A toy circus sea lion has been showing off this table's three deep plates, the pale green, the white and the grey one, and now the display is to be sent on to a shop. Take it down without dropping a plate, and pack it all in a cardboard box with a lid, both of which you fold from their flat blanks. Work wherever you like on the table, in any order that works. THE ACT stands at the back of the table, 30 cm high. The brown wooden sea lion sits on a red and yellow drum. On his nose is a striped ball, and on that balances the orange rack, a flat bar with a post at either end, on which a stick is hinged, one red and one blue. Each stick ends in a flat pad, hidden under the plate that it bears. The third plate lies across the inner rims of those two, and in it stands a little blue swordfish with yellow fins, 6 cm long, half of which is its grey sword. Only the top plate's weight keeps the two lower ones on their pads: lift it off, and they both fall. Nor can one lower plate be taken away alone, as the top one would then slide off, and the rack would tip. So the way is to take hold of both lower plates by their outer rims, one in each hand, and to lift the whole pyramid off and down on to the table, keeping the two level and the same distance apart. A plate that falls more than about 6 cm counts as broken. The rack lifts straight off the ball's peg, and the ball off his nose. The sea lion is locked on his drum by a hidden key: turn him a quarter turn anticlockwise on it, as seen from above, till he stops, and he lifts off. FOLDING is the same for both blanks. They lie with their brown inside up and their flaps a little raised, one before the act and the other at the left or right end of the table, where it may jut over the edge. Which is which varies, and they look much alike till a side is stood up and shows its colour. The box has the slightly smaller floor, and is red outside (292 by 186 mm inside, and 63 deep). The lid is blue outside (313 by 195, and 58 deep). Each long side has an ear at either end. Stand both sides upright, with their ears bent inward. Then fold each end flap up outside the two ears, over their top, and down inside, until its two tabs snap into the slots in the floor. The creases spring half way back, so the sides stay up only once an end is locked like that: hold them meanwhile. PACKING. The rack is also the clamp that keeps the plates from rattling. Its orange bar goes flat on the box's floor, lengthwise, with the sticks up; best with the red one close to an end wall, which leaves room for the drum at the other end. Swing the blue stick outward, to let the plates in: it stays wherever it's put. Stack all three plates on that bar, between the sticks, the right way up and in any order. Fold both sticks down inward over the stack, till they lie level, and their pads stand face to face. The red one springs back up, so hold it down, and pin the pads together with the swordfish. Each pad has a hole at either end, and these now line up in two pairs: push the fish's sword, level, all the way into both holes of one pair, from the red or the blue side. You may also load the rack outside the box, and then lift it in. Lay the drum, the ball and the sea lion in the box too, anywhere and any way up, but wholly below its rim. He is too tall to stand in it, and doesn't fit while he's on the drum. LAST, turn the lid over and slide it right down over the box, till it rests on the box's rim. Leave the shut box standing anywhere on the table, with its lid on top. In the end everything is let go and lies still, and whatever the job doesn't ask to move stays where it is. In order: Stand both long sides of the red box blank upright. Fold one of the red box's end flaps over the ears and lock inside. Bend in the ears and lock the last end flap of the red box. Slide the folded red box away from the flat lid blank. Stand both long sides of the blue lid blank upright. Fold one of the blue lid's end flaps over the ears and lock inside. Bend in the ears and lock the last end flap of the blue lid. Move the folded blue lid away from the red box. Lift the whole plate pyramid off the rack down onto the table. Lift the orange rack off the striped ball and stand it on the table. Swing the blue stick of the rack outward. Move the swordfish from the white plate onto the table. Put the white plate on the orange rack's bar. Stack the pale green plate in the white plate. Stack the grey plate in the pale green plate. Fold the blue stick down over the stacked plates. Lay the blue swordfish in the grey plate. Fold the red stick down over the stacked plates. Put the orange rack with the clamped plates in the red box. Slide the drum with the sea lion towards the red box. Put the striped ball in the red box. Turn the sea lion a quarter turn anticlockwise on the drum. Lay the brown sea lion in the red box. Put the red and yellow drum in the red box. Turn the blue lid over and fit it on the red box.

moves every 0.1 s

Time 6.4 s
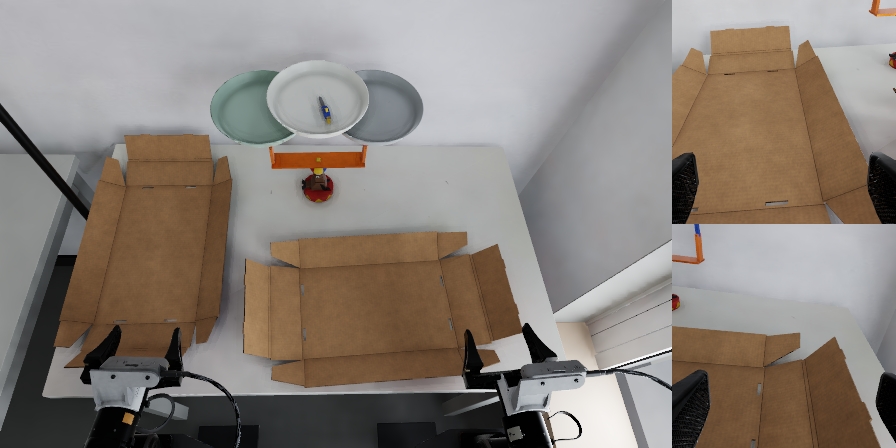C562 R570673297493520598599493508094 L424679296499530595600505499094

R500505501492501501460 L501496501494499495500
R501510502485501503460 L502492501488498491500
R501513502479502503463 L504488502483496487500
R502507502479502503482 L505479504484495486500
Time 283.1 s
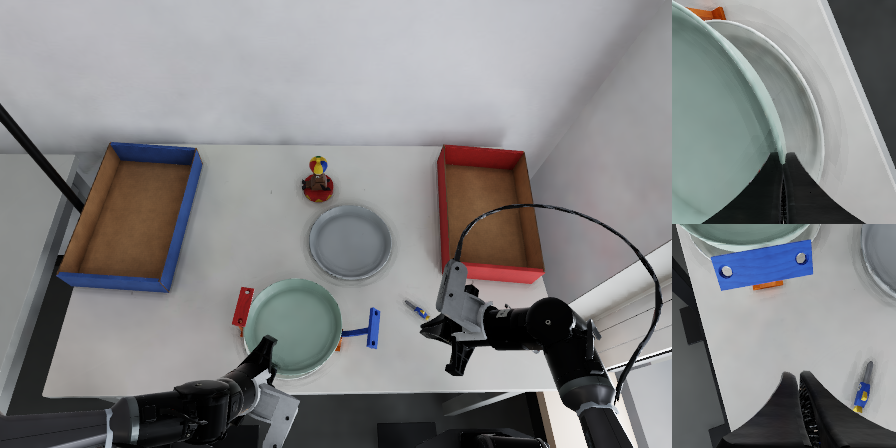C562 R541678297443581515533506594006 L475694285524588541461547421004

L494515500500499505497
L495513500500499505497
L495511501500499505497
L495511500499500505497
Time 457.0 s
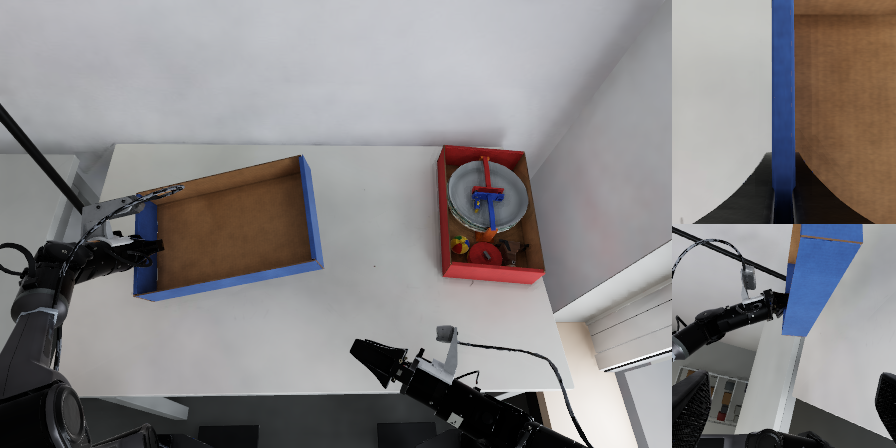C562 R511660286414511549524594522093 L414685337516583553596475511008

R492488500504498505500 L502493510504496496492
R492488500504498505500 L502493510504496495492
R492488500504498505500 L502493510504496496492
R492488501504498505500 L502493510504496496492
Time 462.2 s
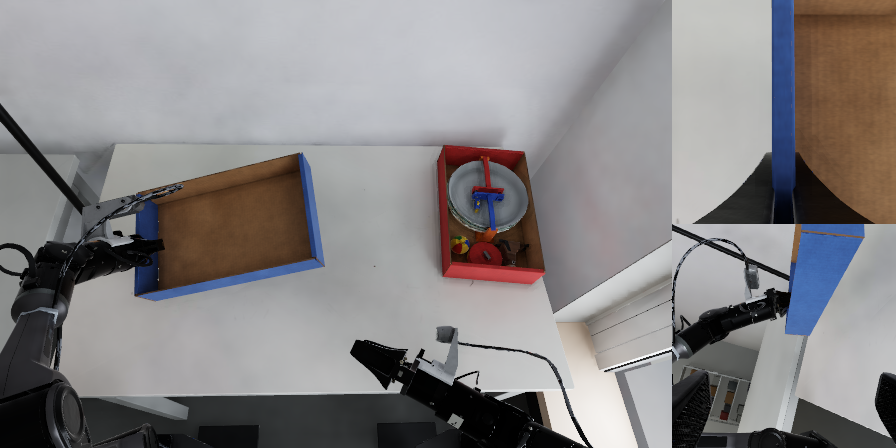C562 R511660286413509549523595523093 L414685337517583554596473511008

R492489501504499504500 L501493509503497497492
R492489501503499504500 L501493509503497497492
R493489502503499504500 L501493509503497497492
R492489502503498504500 L501493509503497497492
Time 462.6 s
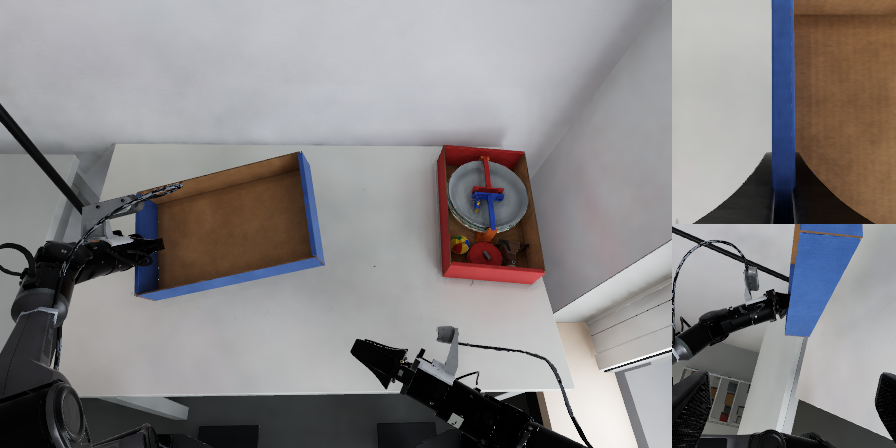C562 R511660286413509549523595523093 L414685337517582554596473512008

R492490501504498504500 L501494508503498498492
R492489501504498504500 L500496506503498498492
R492489502504499504500 L499497504
R492489502503499504500 L499498503
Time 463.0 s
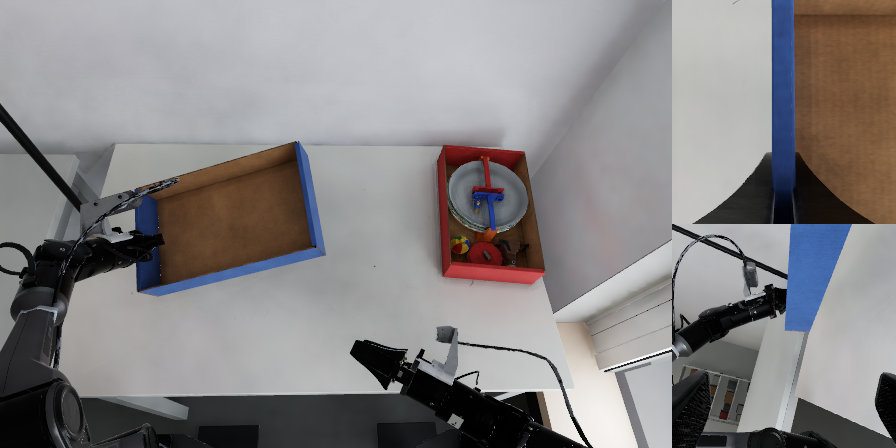C562 R511660286413509549523594523093 L415684338518581556594470513008

R492489502503499504500 L499499502
R492489502503498504500 L499499502
R492489501504498504500 L499499502
R492490501503498504500 L499499502
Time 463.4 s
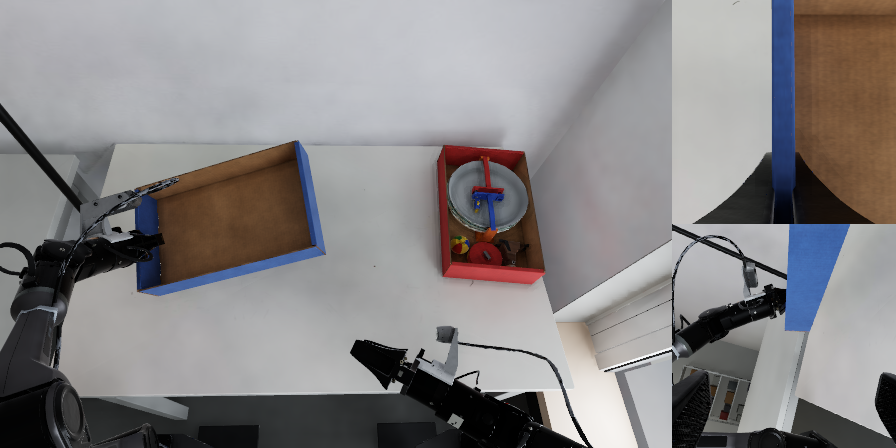C562 R511660286413509549523595523093 L415684339518581556594470513008

R492489501504499504500 L499499502
R492489501503499504500 L499499502
R492489502504499504500
R492490502503498504500
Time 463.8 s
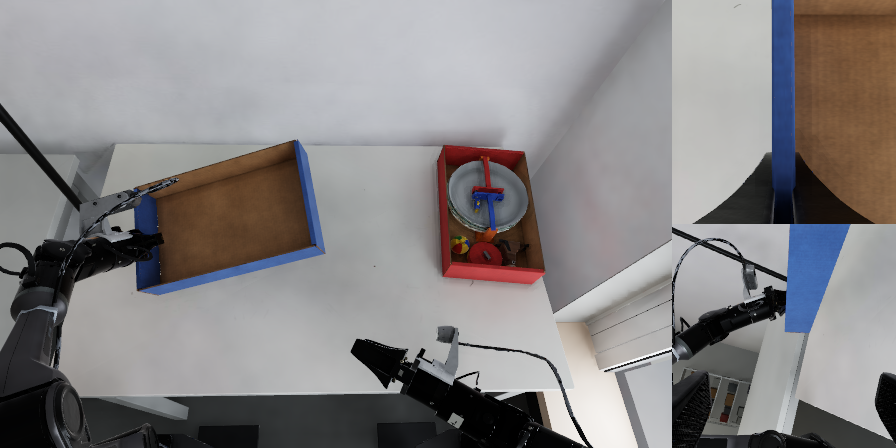C562 R511660286413509549523595523093 L414683339517581557595470513008

R492489501504498503500
R492489501503498504500
R492489501503498504500
R492489501503499504500
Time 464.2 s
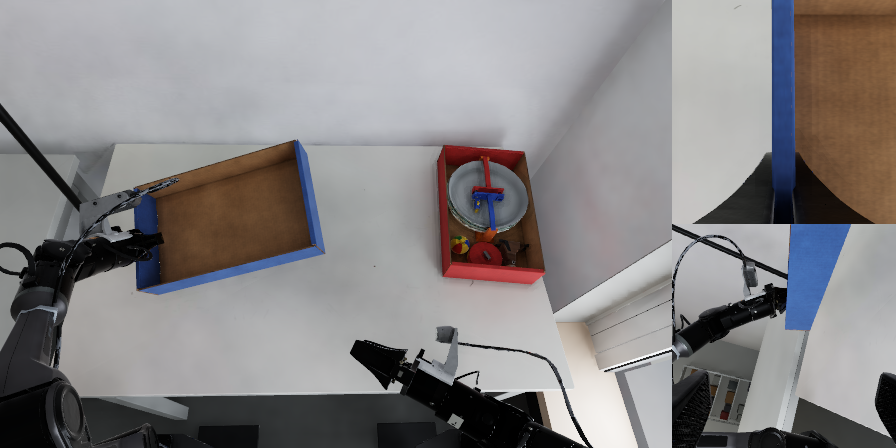C562 R511660285413509549523595523093 L414683339517580557595470513008

R492489502504499504500
R492489502504499504500
R492489502503498504500
R492489501504498504500
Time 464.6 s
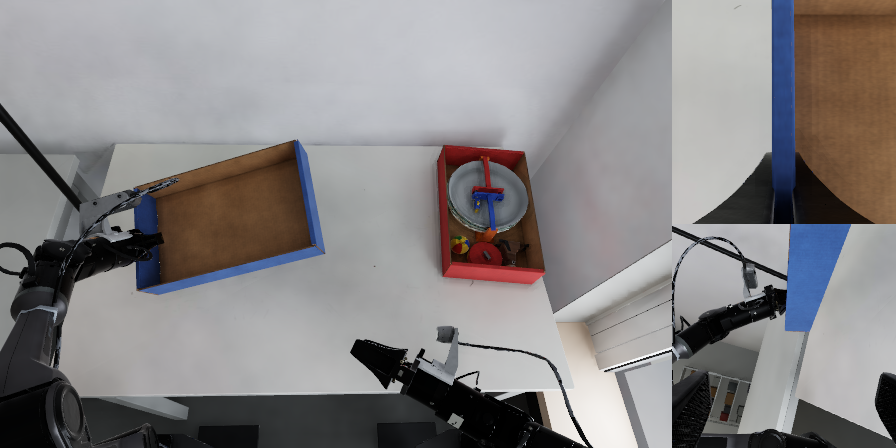C562 R511660286413509549523595523093 L414683339517580557595470513008

R492489501503498504500
R492489501504499504500
R492489501503499504500
R493489502504499504500
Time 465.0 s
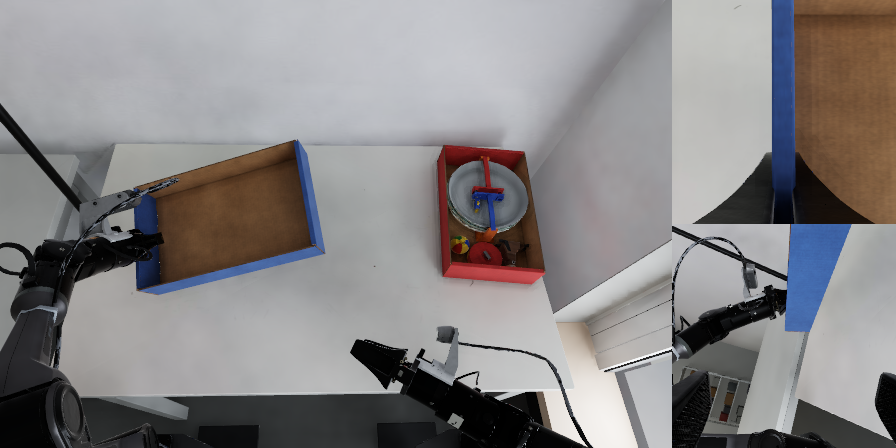C562 R511660286413509549523595523093 L414683339517580557595470513008

R492489502503498504500
R492490501504498503500
R492490501503498504500
R492489502503499504500
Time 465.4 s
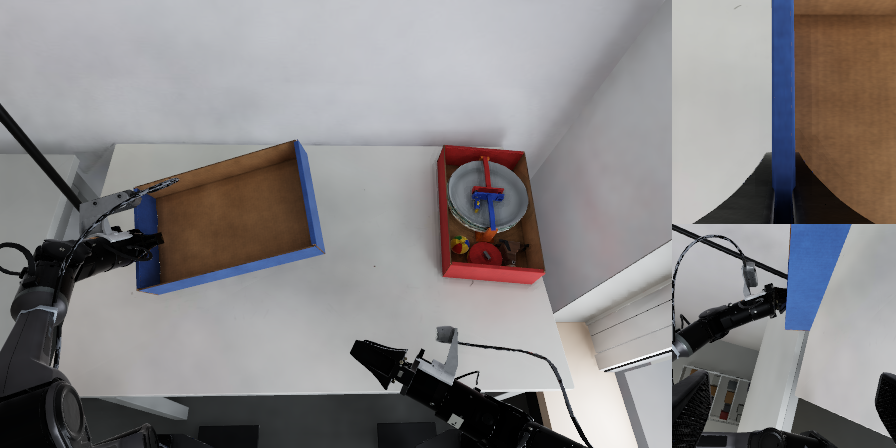C562 R511660285413509549523595523093 L414683339517580557595470513008

R492489502503499504500
R492489502504499504500 L505501499501508500492
R492490502504499504500 L511501499502515500492
R491490502504498504500 L516501498503521499492
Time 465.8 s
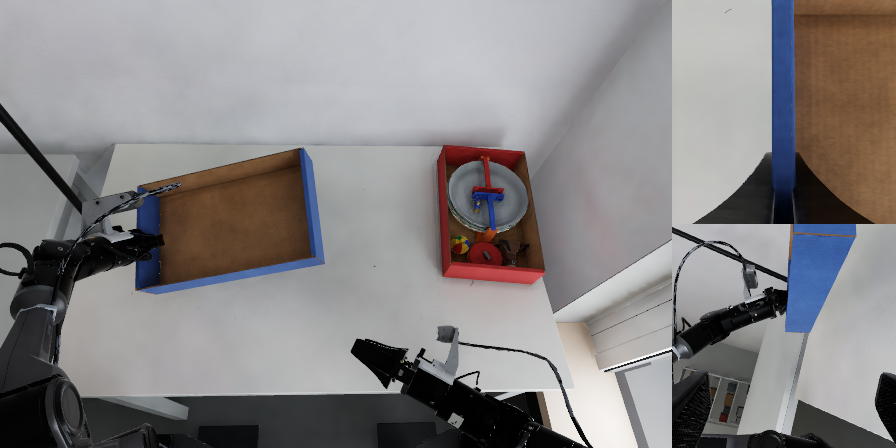C562 R511660286414509549523595523093 L415684340519580557596471508008

R491490502503498504500 L520501496503523498492
R490490501503498504500 L521501494503524497492
R491490502503498504500 L521500493503524497492
R491490502504499504500 L522500491503525496492
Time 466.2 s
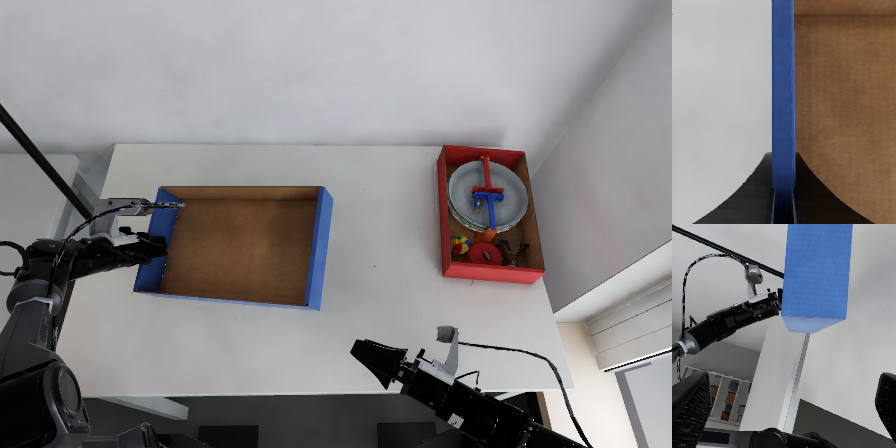C562 R511659286413509549523595523093 L420684339534577553594472480008

R490489502504498504500 L522499489503524496492
R491489502504498504500 L519498490501518495492
R491490502503498504500 L518497490501515495492
R490490502503498504500 L517497490500513494492
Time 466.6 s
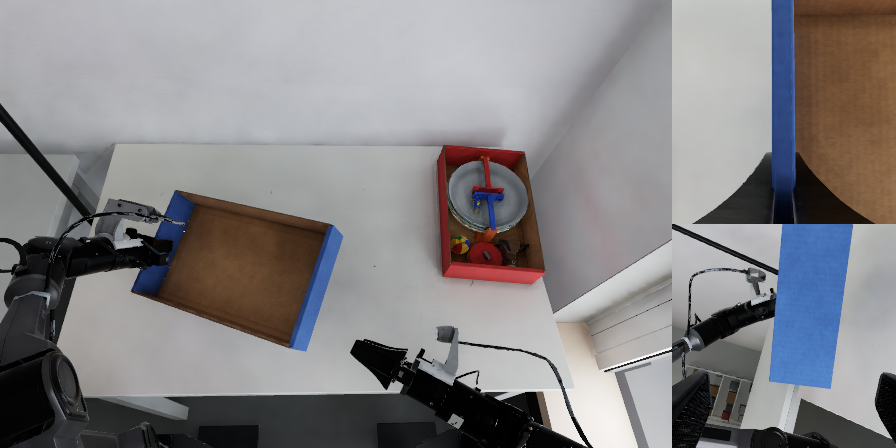C562 R510659285413508549522595524093 L423685338543576548589473463008

R491490503503499504500 L518498490500514495492
R491490503503499504500 L518498490500514494492
R490490503503499504500 L517498489500513494492
R490490503503499504500 L517498488500513494492
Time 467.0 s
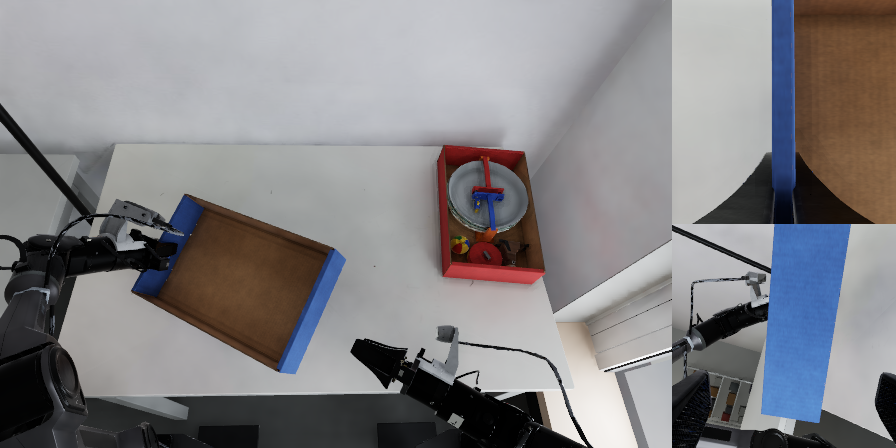C562 R511659286413508549522595523093 L425685337549575545584474452008

R490490503504499504500 L515497490499510494492
R489489502504498504500 L513496491499507494492
R489489502504498504500 L511496492498504494492
R489490502503498504500 L511497492498504494492
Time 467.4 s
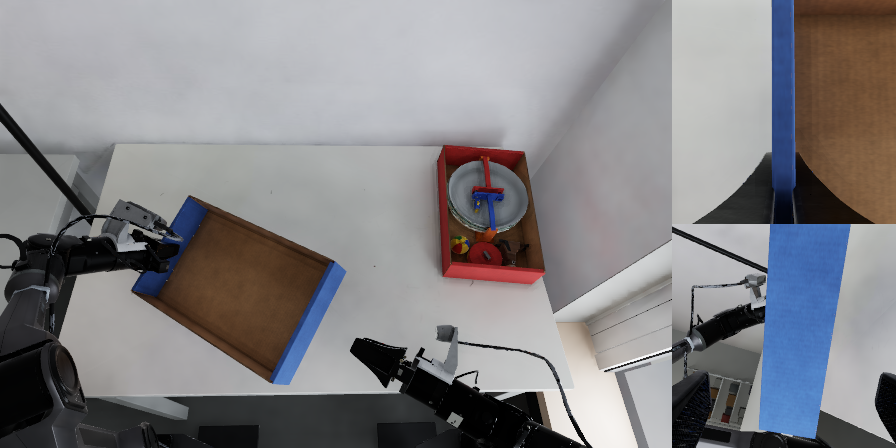C562 R510659286413508549522595523093 L426685337550575543582475449008

R490489502503498504500 L511497491498504494492
R490489502503498504500 L511497491498504494492
R490489502504498504500 L511497492498503494492
R490489502504498504500 L511497492497503494492
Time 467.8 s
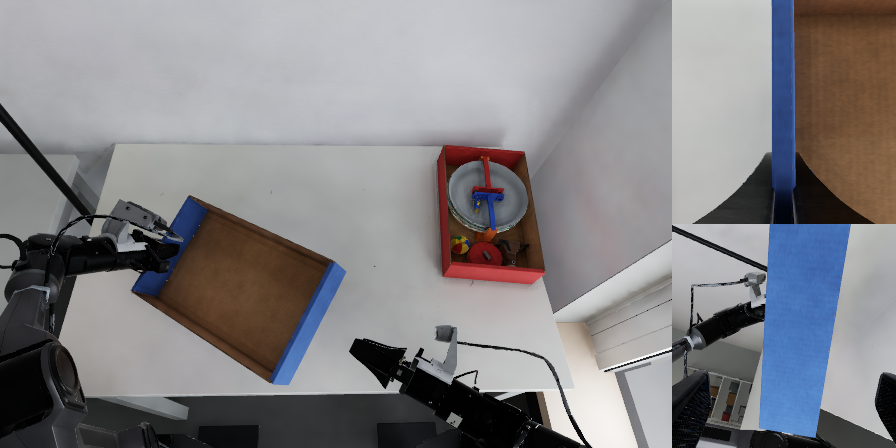C562 R510659286413508549522595523093 L426685337550575543582475449008

R490489502504498504500 L511497491497503494492
R490489502504498504500 L511497491498503494492
R490489502503498504500 L511497492498504494492
R491489502503499504500 L511497492498504494492
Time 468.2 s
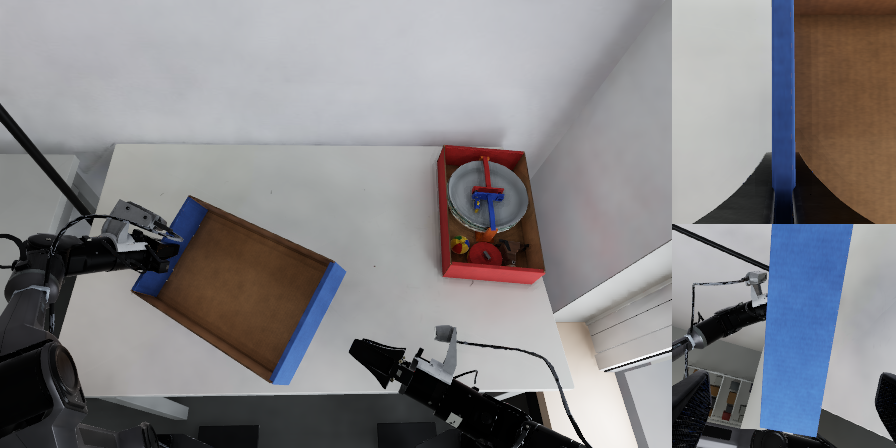C562 R510659286413508549522595524093 L426685337550575543582475449008

R491489503503499504500 L511497492498503494492
R491489503503499504500 L511497491497503494492
R491489502503499504500 L511497491497503494492
R490490502503498503500 L511497492498503494492
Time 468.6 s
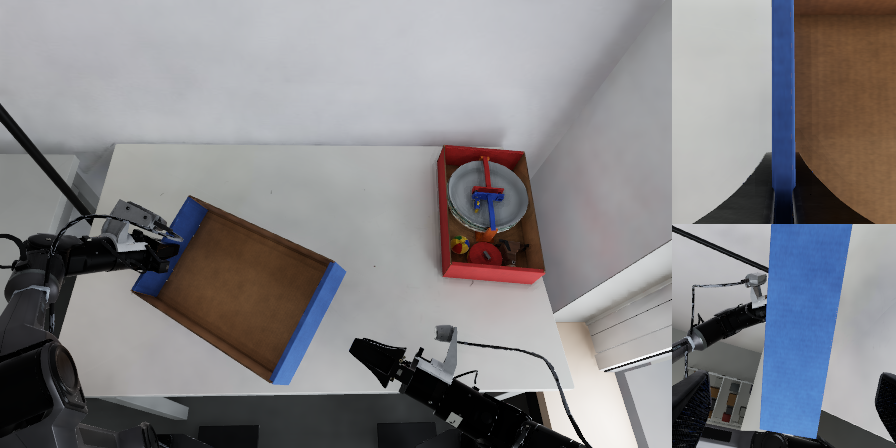C562 R510659286413508549522595524093 L426685337550575543582475449008

R491490502504498503500 L511497492498504494492
R482493507504497507500 L511497491498504494492
R473496511505496510500 L511497491498503494492
R468496515504496513500 L511497491497503494492
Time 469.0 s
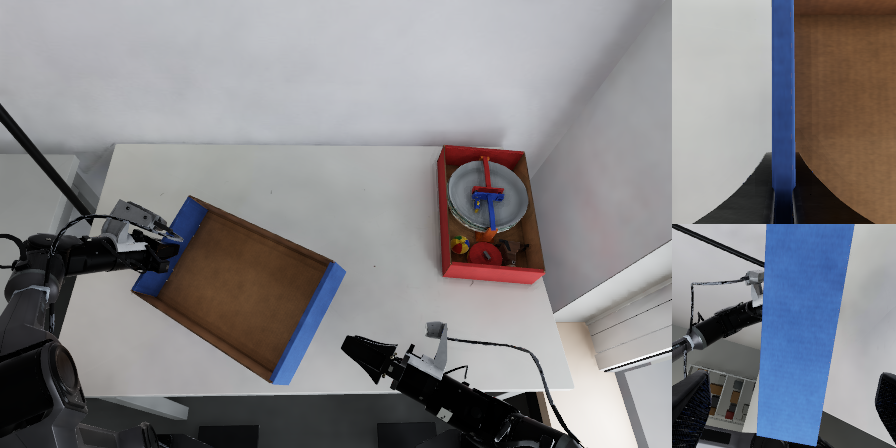C562 R507661287412507548520595524093 L426685337550575543582475449008

R469495516504497514500 L511497491497503494492
R470495517503498513500 L511497492498503494492
R472490516504498512500 L511497492498504494492
R478487513504499511500 L511497491498504494492
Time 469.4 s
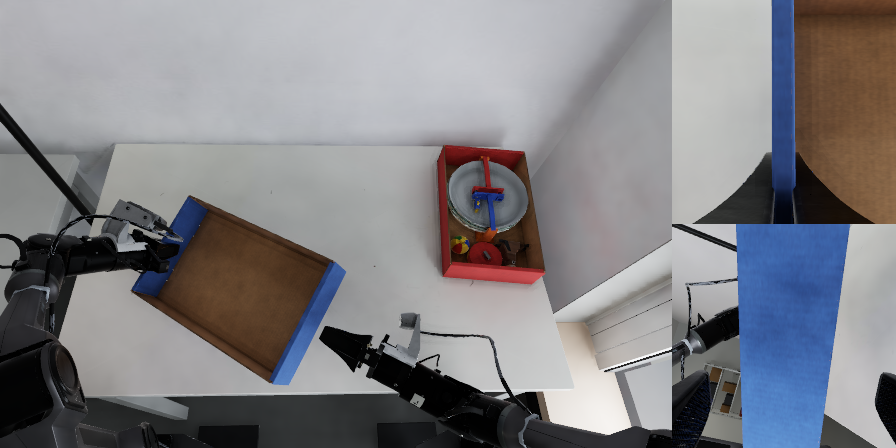C562 R498665292411502546514596524093 L426685337550575543582475449008

R481486511504500509500 L511496492498503494492
R482485510504500508500 L511497492497503494492
R482485510504500508500 L511497491497503494492
R484485508504499507500 L511497491498504494492
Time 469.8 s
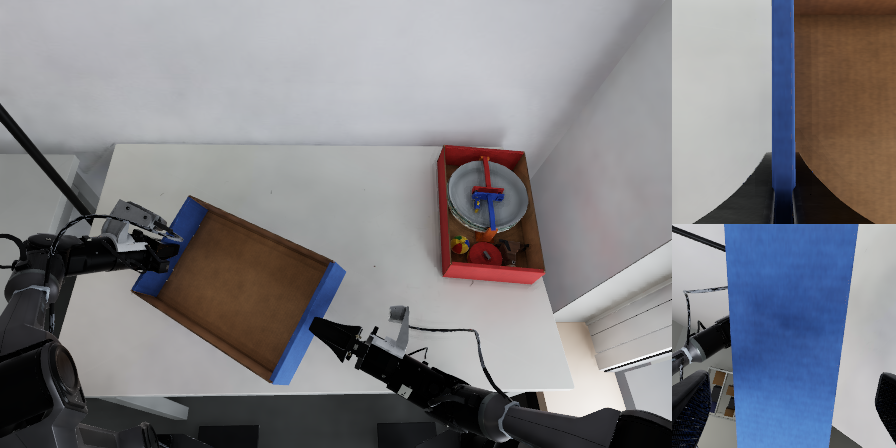C562 R495665295411500546512597523093 L426685337550575543582475449008

R485485506504499507500 L511497492498503494492
R488485504504499507500 L511497491498503494492
R488486504504499507500 L511497491498503494492
R487487504504499507500 L511497491498503494492
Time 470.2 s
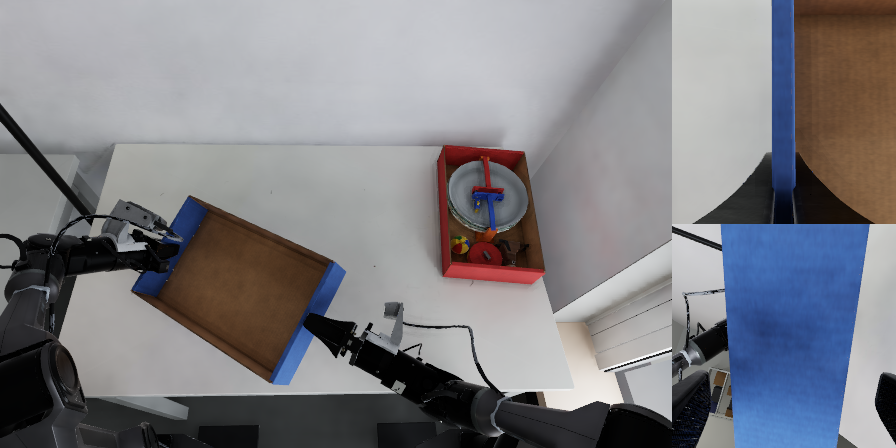C562 R492665296411500546512597523093 L426685337550575543582475449008

R486486505504499507500 L511497491497503494492
R488485503505499507500 L511497492497503494492
R491484502505500507500 L511497492498503494492
R493485501505500507500 L511497491498503494492
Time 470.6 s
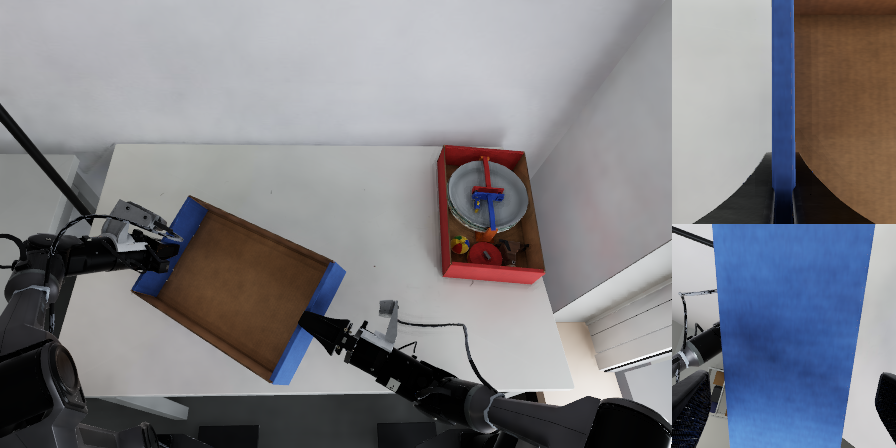C562 R491665297411500546512597523093 L426685337550575543582475448008

R493485501505499507500 L511497491498504494492
R494485501505499507500 L511497492498503494492
R494485501505499507500 L511497491498503494492
R493485500505499507500 L511497491497503494492
R493485500505499507500 L511497491497503494492
R493485500505499507500 L511497492498503494492
R493485501505499507500 L511497492498503494492
R494485501505499507500 L511497491498504494492
R494485501505499507500 L511497491498503494492
R493484500505499507500 L511497491498503494492
R491484501505499507494 L511497491497503494492
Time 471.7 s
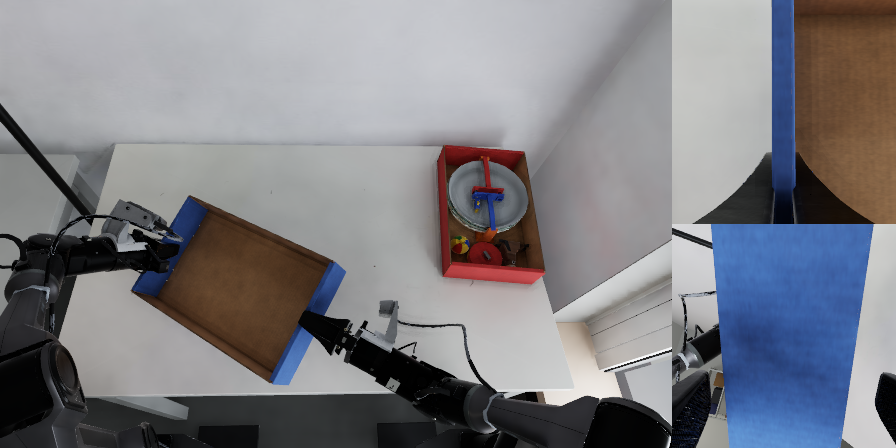C562 R491665297412500547512597523092 L426685337550575543582475448008

R489484503505499507494 L511497491497503494492
R490484503505499506488 L511497492498503494492
R491485502505499506488 L511497492498504494492
R492486501504499506488 L511497491498504494492
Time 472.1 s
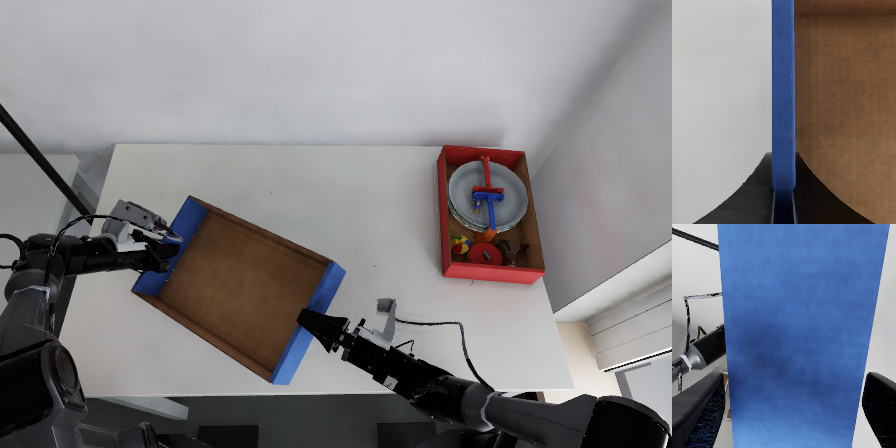C562 R490664298412499547511597523076 L426685337550575543582475448008

R493487501504499506488 L511497491498503494492
R493488501504499506488 L511497491497503494492
R493488501504499506488 L511497491497503494492
R493488500504499506488 L511497491498503494492
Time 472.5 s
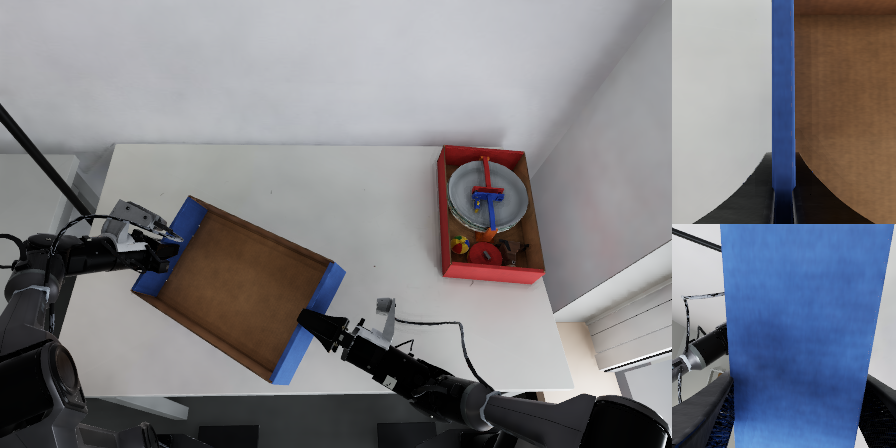C562 R489664298412499547511597523065 L426685337550575544582475448008

R493487500504499506494 L511497491498503494492
R494486500504499506494 L512496491497503493492
R494485500504499507494 L512496491497503493492
R494485500504499507504 L512496491497503493492
R494485500504499506500 L512496491497503493492
R494485500504499507500 L512496491497503493492
R494485500504499507500 L511496491497503494492
R494485500504499507500 L511497492497503494492
R495485500504499507500 L511497492498503494492
R495485500504499507500 L511497492498503494492
R494485500504499507500 L511497492497503494492
R494485500504499507500 L511497492498503494492
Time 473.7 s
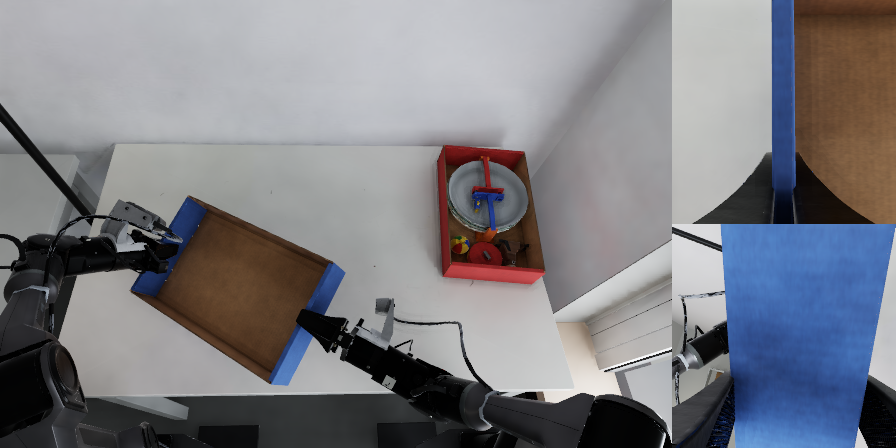C562 R489664298411500546512597523065 L425685337550575544582475448008

R494485500504499507500 L511497492498503494492
R494485500504499507500 L511497492498503494492
R494485500504499507500 L511497492497503494492
R495485500504499507500 L512497492497503494492
R496486500504499506500 L512497493497503494492
R497486500504500506500 L513497492497503494492
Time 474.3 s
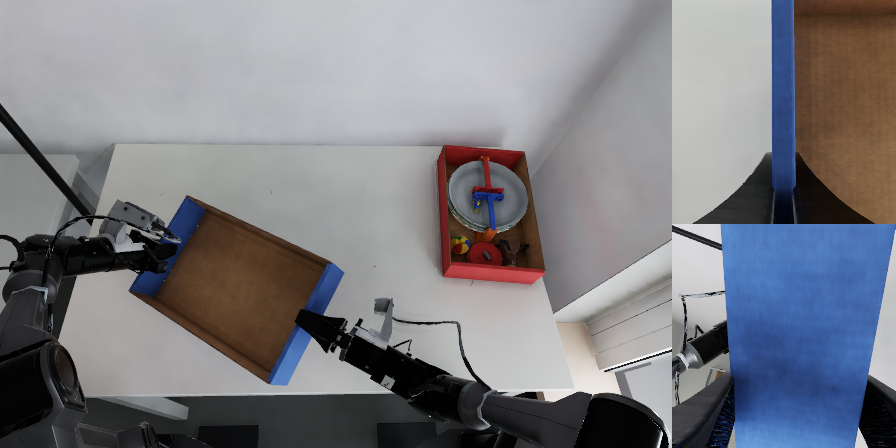C562 R489664298411500546512597523065 L425685337550575544582476448008

R497486500504500506500 L513497492497503494492
R496481500505499507500 L513497492497503494540
R495477499506499507500 L512497492497503494540
R496477499506498507500 L510498494498503496537
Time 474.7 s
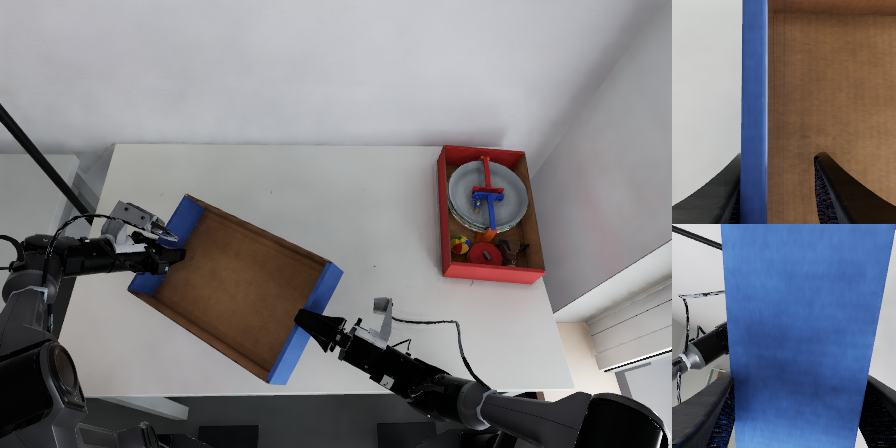C562 R488664298411499546511596524065 L428684335555573541579469448043

R499478498505498506500 L503501498500501500517
R502480496505498506500 L491492494499500505505
R505481495504499505500 L482481488498499509500
R508483495504500505500 L475473483497499512500
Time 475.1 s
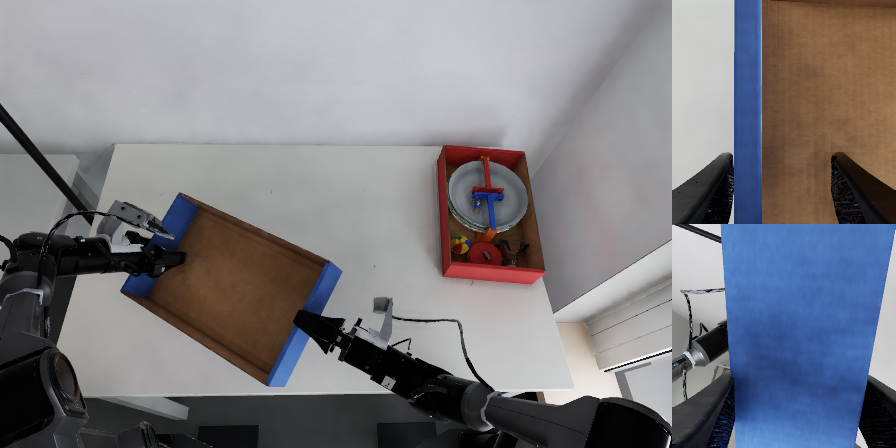C562 R488661297411497545509596525065 L427681333555574539580469448054

R507486496503500504500 L477479487498500510500
R511486494503500504500 L473489492500495509500
R515485492502500504500 L468496496502491508500
R518485491502499504500 L462497498503488508500
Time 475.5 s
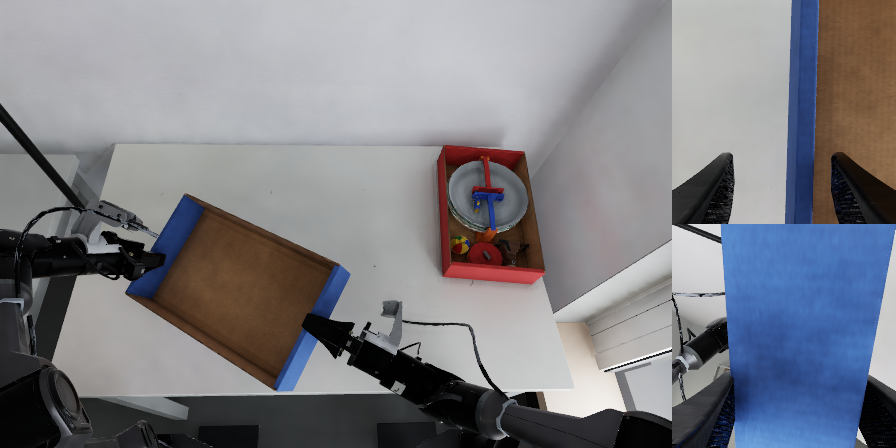C562 R492660295411496545509596525065 L419675329547579540584474453054

R518485490502499503500 L460498498504486508500
R515473498505502507500 L457500496503485509500
R516462506507505511500 L444501499504480512500
R517452513509508515500 L432502502504476515500
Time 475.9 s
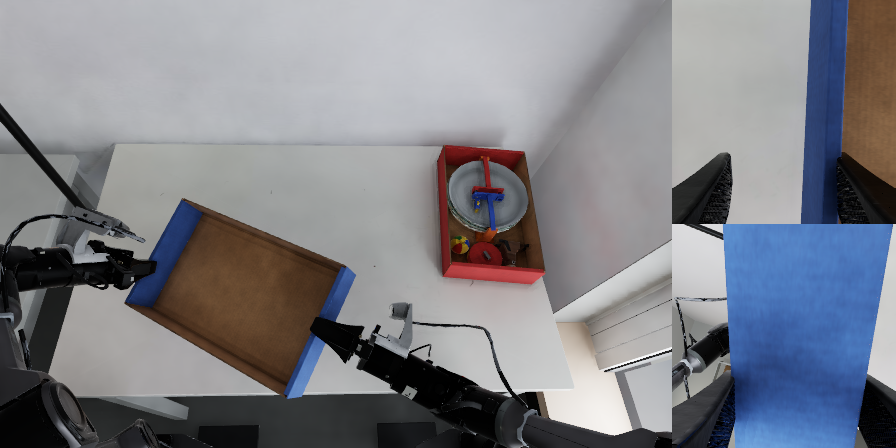C562 R495656294411495545508596526063 L416672324545578542587472459056

R516455513508508515500 L434503506504478515500
R515451511509507516504 L435504504503479516500
R513452510509506514504 L450502497502484512500
R514448511509507514504 L452502493501483512500
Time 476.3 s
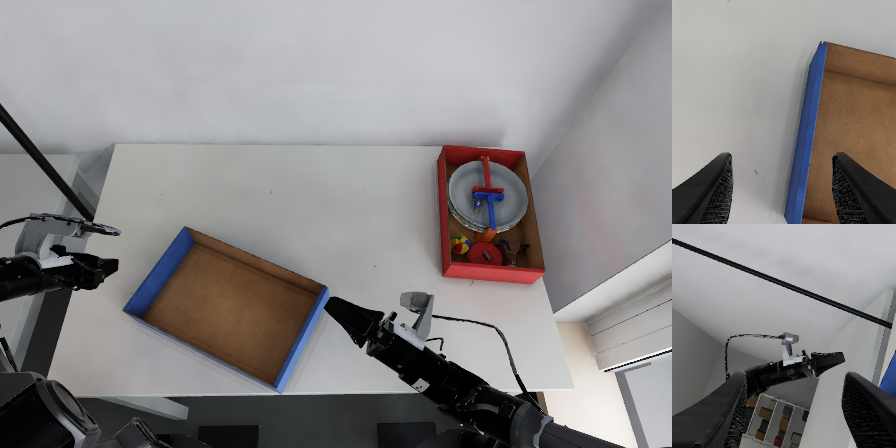C562 R499644297415482550498595531055 L400673324528581551595482476055

R511461508508505511504 L462501495501487511500
R512462507507505510504 L462501494500487511500
R513461507508506510504 L459501491500486512500
R515452507509506512504 L453501489500484513500
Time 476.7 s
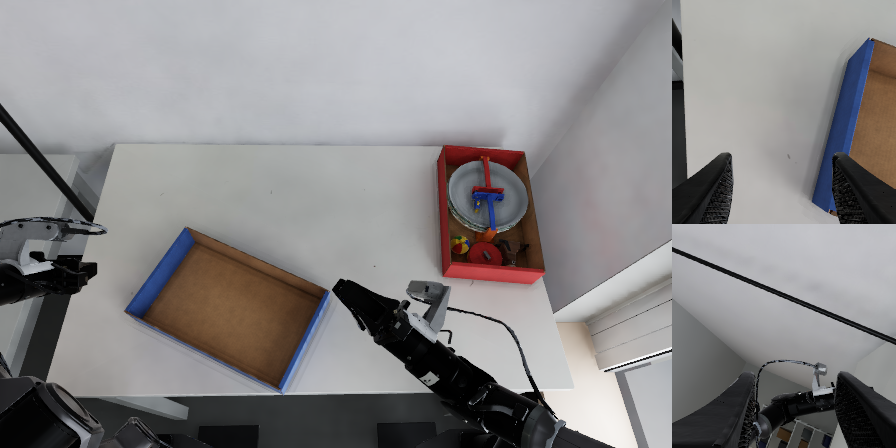C562 R503630299422468553488592538045 L390672320515583553599488490055

R517451508509507512504 L451499488499483515500
R519452507510507512504 L452499488499483516500
R519454506510507511504 L452498488499483517500
R519454504510506511504 L458497491499486516500
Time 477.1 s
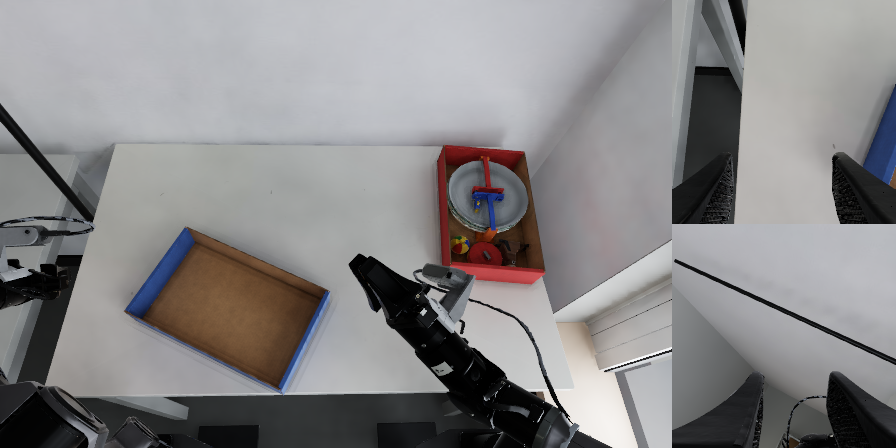C562 R508616302430454555480586546036 L380672316499585553600497505055

R520453502511506511504 L464497493499489514500
R520453501511506511504 L468497494500491513500
R521454500511507510504 L473497496500493512500
R522454499511507510504 L476497498501495511500
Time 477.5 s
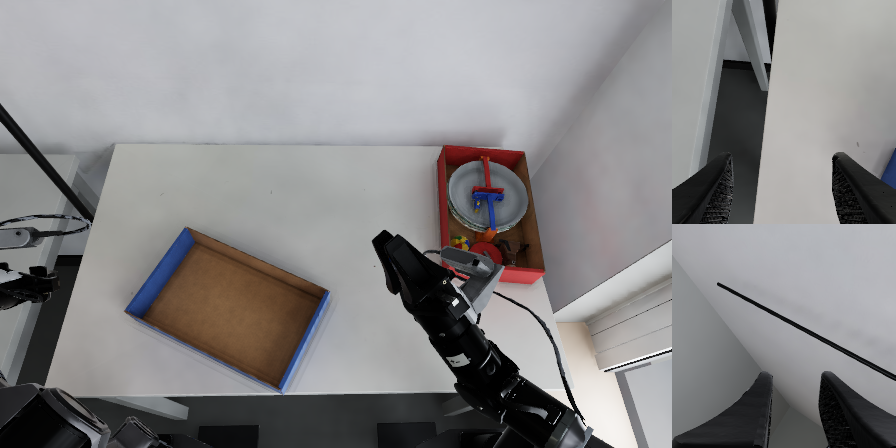C562 R514602302439442554474579556028 L376671315493586551599502511055

R522455499511507509504 L479498499501496510500
R522457498511507509504 L480498500501497509500
R522458496511507508504 L481498500501497509500
R521460495511507508504 L481498500501497509500
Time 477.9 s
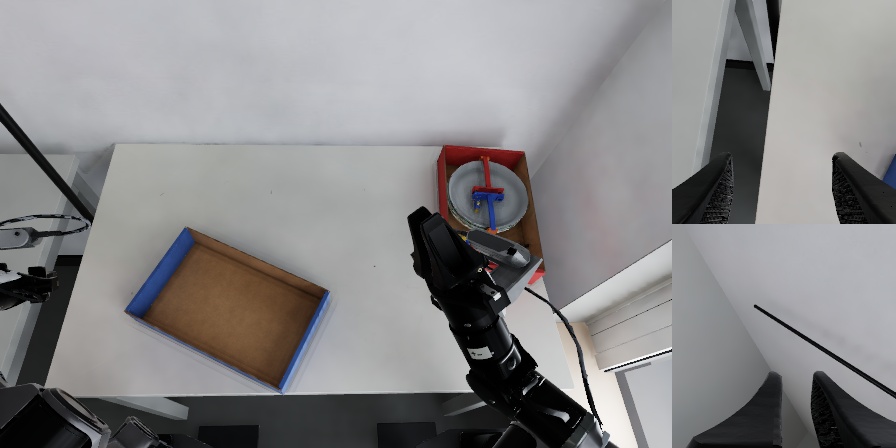C562 R522587301449430551470569565019 L376671314492586551599502512055

R522461494511507508504 L481498500501497509500
R523462494511507508504 L481498500501497509500
R521466495511507506504 L481498500501497509500
R520467493511507506504 L484498500500497508500
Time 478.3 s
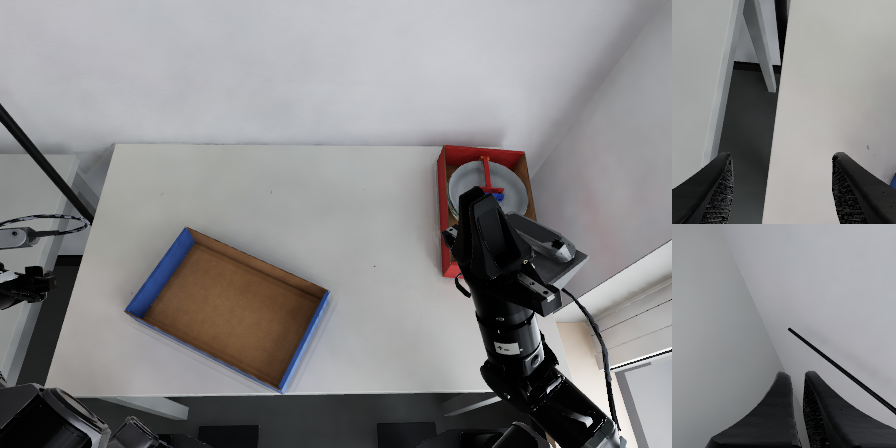C562 R530574298461420545468558575010 L374671315489585552599505514055

R520468492511507506504 L487499500500498507500
R516472492510506504504 L492500500500499505500
R517472491510507504504 L494499501500500503500
R517472491510508504504 L495499501
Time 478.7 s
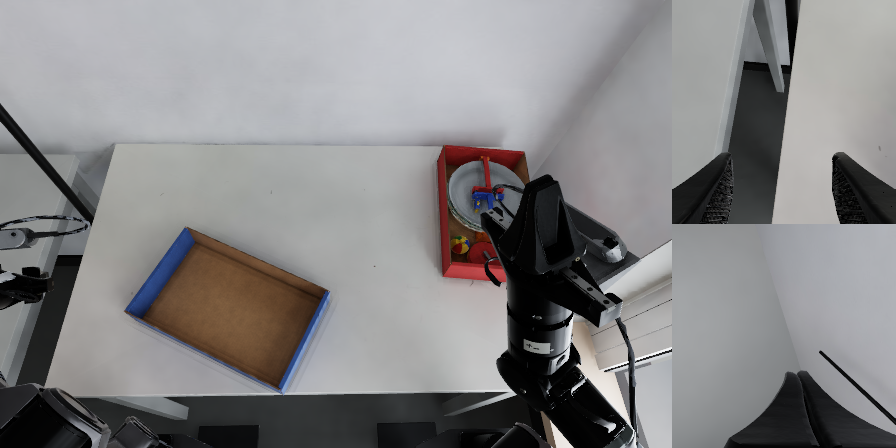C562 R539562293471411536468544584002 L373671314486585551599507515055

R514476492509507503504 L495499501500500503500
R514476491509508502504 L495499501500500503500
R514476491508508502500 L495498501500500503500
R510480494507508501500 L495499501500500503500
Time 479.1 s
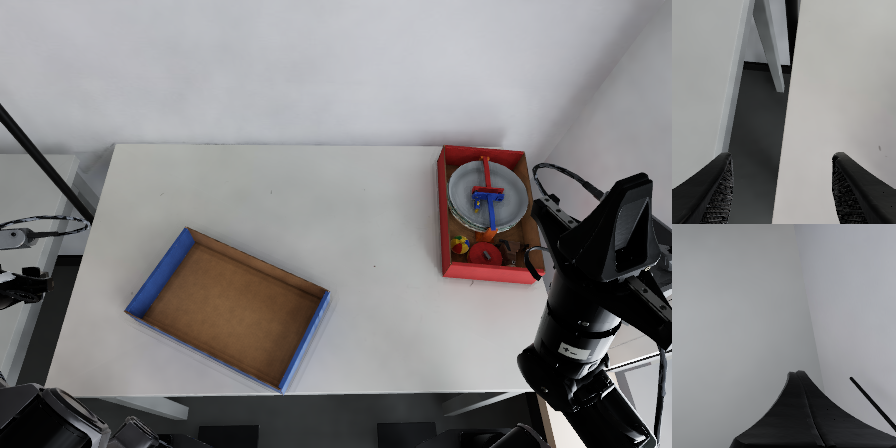C562 R546553287480406527471532590000 L373671314486585551599507515055

R502490502508527494500 L495499501
R494500510508547487500 L495498501
R489505515507563482500 L495498501
R488507517507568480500 L495498501
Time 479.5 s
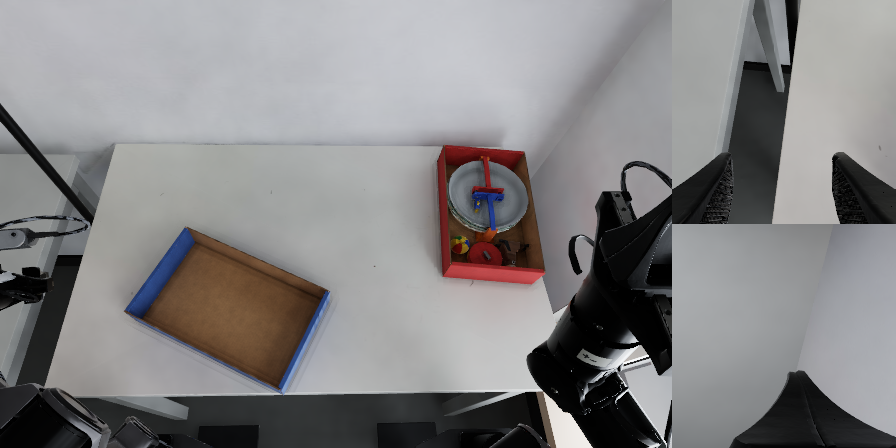C562 R551548282485403520521516596000 L373671314486585551599507515055

R487507519507569480500 L495499501
R486508519507569480500 L495498501
R485508521507570480500 L495498501
R484509524506570480500 L495499501
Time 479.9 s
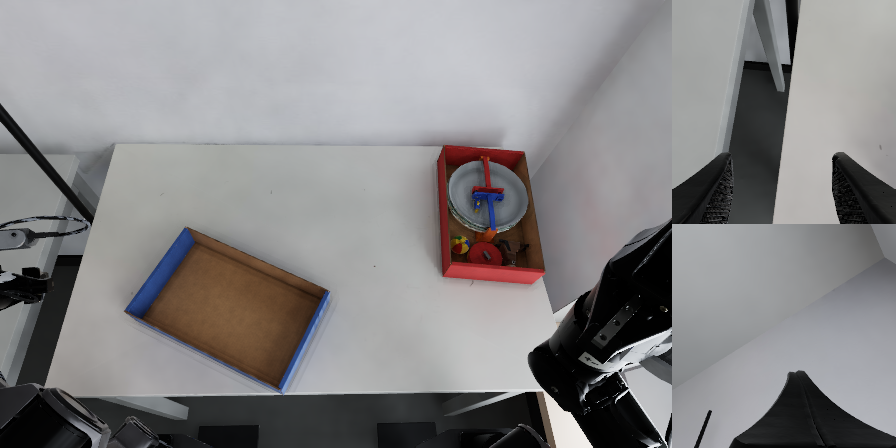C562 R552547280485403518578500563000 L373671314486585551599507514055

R483509526505570480500 L495498502
R483510529504570480500 L496498502
R483510530504570481500 L495498501
R483511531504570481500 L495498502
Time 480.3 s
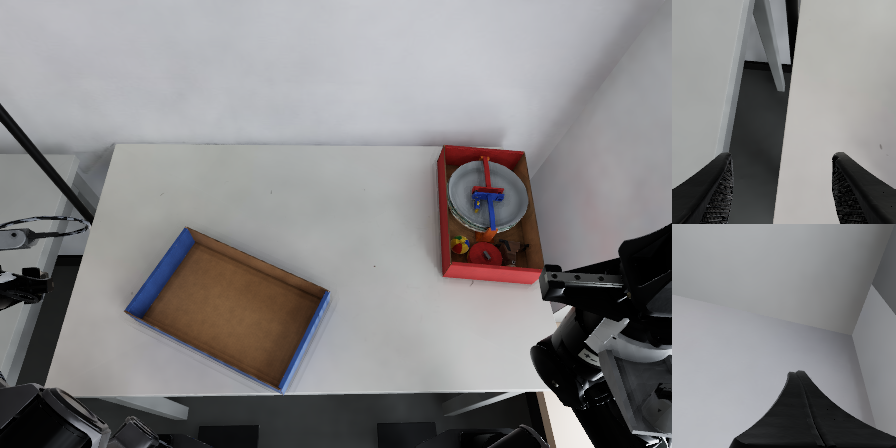C562 R552547279485403516596481479000 L373671314486585551599507514055

R484511531503569481500 L496498502
R485510531503569481500 L496498502
R488516541496550485500 L495498502
R490522550489531489500 L495498502
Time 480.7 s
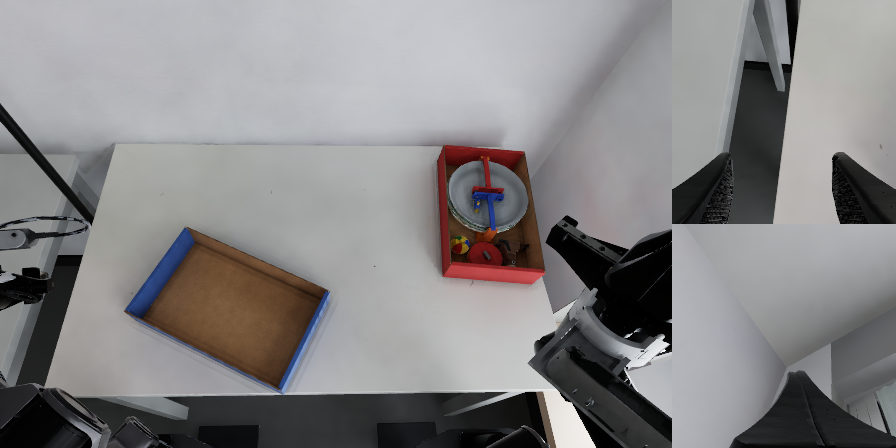C562 R552547279484403516558478422000 L373671314486585551599507514055

R492527558482516493500 L496498502
R493532563479511494500 L496498502
R497536567477513494500 L496498502
R501540570476515494500 L495498502
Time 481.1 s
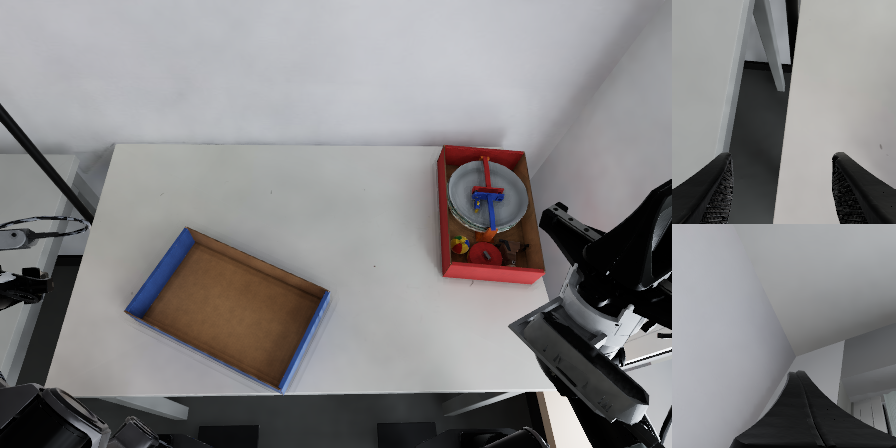C562 R552553288483406529545467417000 L372671314486585551599508514055

R501536562479512495500 L496498502
R504539560479513496500 L496498501
R508541559480514496500 L497499501
R507536552482512496500 L497499501
